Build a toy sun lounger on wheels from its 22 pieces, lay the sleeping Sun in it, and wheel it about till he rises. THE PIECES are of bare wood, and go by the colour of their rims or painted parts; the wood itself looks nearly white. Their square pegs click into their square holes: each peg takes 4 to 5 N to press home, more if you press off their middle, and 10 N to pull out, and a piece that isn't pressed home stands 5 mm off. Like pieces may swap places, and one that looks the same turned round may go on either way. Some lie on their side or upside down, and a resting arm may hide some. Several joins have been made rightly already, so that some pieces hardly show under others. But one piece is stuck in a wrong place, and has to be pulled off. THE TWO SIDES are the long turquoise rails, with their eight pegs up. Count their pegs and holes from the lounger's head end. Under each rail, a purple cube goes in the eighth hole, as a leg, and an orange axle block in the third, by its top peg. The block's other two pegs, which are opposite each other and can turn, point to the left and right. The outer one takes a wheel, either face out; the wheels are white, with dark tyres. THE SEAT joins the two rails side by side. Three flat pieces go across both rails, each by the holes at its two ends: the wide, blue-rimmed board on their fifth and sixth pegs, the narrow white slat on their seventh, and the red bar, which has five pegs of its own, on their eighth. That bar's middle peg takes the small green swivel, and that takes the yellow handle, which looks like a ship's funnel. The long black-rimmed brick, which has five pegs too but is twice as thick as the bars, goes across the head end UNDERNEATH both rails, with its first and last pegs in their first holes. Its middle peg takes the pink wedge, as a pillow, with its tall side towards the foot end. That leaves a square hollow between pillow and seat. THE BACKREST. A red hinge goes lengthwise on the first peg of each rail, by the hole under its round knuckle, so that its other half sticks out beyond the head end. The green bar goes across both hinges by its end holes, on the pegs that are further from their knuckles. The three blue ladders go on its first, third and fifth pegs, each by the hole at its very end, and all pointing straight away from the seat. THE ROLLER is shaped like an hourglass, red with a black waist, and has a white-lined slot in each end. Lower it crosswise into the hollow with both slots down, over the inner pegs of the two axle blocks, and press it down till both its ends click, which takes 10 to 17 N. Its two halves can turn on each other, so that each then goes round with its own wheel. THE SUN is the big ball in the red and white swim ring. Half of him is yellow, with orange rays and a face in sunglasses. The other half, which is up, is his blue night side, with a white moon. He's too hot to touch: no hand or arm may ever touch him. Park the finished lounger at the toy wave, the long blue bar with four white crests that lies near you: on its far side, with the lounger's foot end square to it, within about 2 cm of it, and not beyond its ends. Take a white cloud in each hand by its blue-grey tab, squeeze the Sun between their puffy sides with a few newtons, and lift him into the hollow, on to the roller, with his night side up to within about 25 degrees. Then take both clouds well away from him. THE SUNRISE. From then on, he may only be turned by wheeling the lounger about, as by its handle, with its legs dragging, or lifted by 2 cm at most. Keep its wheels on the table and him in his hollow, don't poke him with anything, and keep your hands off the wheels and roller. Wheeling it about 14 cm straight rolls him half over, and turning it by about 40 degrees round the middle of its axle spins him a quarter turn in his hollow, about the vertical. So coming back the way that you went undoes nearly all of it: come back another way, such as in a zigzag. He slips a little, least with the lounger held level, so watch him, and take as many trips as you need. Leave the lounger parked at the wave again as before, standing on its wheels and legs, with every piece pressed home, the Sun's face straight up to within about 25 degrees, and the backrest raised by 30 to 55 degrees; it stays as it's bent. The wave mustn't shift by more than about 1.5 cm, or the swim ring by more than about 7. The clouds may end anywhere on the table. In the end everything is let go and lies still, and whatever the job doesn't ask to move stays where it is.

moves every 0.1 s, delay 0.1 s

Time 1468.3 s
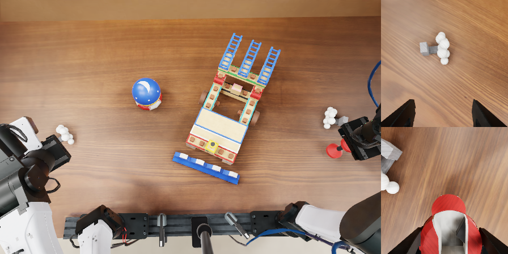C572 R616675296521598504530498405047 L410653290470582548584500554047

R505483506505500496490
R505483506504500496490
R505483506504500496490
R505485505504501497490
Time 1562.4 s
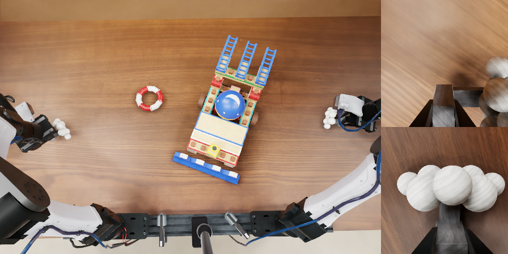C572 R629696321481598506534501594024 L385689307488598519580498561016

L504518488494499498490
L502510493496499499490
L500504497
hold
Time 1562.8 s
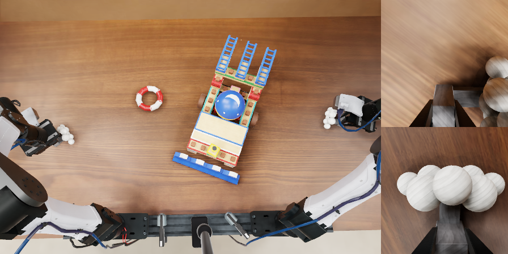C572 R629696321481598506534501594024 L387694304490599513579500561016

hold
R500500500500500500524 L500501500500500500531
R500500500500500500524 L500501500500500500531
R500500500500500500519 L501501500500500500522
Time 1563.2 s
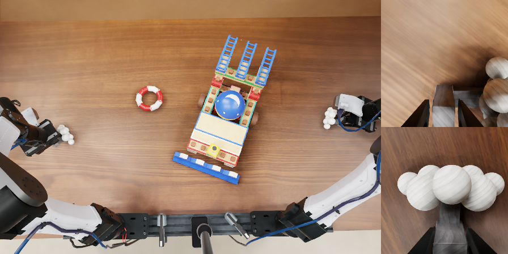C572 R629696321481598506534501594037 L386694304489599513579501561034

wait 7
R501494500 L500493500
R501487500 L501487501502500501500
R502477500 L501476501
R506468503 L501466502503500502500
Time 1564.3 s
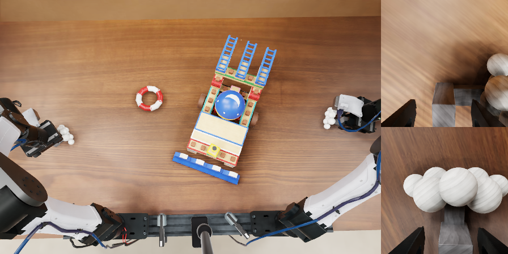C572 R628696320479598504534503594047 L387694303490599511579501561045

R508458509504500496500 L499456504504501503500
R508453512505501495500 L495450509505500504500
R501451519503506494510 L498447509508501506500
R494453524502510494509 L502447507510501508500
